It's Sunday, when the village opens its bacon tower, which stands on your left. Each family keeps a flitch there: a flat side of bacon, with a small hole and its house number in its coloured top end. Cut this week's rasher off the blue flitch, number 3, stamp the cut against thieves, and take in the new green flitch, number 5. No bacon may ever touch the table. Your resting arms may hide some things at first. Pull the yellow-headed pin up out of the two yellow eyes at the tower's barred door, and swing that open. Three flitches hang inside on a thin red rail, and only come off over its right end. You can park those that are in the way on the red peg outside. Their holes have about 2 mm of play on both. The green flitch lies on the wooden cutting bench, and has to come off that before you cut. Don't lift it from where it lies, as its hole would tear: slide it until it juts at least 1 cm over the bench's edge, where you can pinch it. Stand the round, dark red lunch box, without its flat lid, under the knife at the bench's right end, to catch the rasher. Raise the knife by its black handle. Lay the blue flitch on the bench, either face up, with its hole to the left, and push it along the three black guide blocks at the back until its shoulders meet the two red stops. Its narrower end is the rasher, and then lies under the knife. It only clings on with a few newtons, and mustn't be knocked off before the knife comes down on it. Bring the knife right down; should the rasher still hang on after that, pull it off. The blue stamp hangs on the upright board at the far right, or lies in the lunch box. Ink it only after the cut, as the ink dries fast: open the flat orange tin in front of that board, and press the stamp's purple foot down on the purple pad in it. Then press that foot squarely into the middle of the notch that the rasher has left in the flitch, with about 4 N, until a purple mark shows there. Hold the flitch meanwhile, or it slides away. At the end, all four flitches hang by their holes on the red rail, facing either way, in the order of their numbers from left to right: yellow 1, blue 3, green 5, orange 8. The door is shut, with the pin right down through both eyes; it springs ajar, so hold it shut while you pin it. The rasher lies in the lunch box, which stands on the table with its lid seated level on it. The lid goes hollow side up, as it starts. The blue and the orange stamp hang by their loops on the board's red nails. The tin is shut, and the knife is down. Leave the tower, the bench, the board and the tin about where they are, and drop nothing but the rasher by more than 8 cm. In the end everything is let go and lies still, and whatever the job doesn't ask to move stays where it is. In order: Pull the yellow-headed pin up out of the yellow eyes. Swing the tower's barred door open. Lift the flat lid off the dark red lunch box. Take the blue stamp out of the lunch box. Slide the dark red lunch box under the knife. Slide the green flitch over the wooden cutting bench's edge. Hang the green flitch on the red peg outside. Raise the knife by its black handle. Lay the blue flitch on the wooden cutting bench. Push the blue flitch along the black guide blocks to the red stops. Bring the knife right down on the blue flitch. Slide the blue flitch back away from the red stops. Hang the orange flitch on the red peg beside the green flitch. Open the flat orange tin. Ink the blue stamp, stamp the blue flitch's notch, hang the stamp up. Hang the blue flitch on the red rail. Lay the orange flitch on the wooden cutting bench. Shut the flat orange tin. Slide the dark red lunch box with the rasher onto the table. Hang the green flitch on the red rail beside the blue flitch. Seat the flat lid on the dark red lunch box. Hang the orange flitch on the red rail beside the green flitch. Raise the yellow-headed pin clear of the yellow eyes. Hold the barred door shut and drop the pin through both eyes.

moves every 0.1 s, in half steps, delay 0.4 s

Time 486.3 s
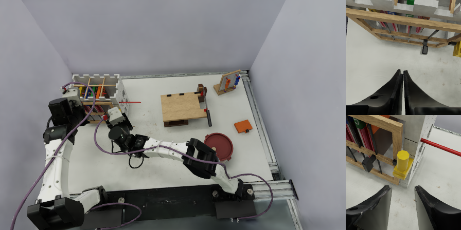C561 R430707357456518588589498545031 L402691357487562578598498518000

R513436487501502514500
R513436487501502514500
R513440489501500512500
R510450493501500510500 L500498504
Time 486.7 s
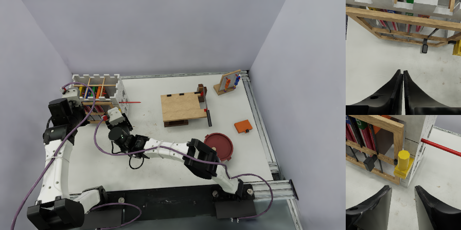C561 R431707357456518588589498545031 L402691356487561578598498518000

R506474496 L500498504
L500498504
R498518502 L500498504
R498522502 L500498504
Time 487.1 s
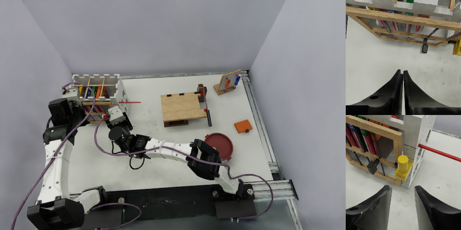C561 R432698355455515588589503545031 L402691356487562578598498518000

R496518502 L500498504
R496518502 L500498504
R496516502 L500498504
R496516502
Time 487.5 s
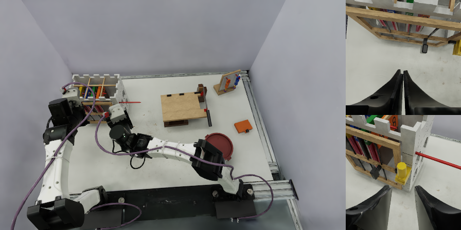C561 R432696355455514588589504544031 L402691356487562578598498518000

R496516502
R496514502
R496514502
R498510502
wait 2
R500496500
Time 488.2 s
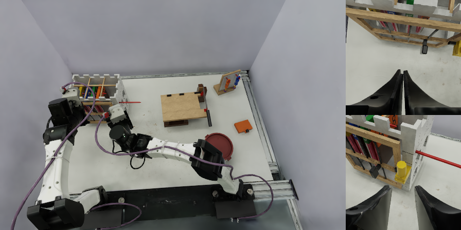C561 R432698355456515588590503544031 L402691357487561578598498518000

R500496500
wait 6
L500498500500500500540
L500498500500500500540
L500498500500500500540
L500498500500500500522
L500498500500500500518
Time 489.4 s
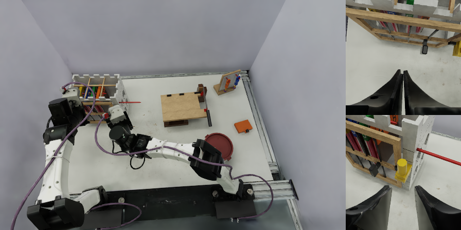C561 R432699355455515588589503545031 L402691357487561578598498518007

L500498500500500500509
hold
hold
hold
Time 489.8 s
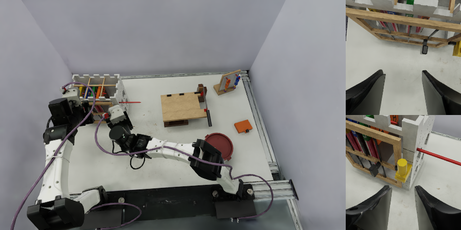C561 R432699355455515588589503545031 L402691357487561578598498518060

hold
hold
hold
hold
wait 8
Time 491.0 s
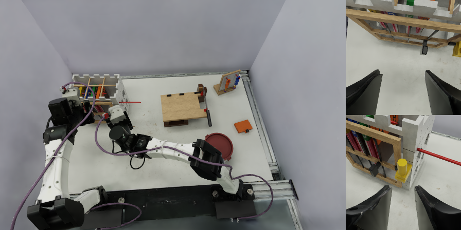C561 R432699355455515588589503545031 L402691357487561578598498518060

hold
hold
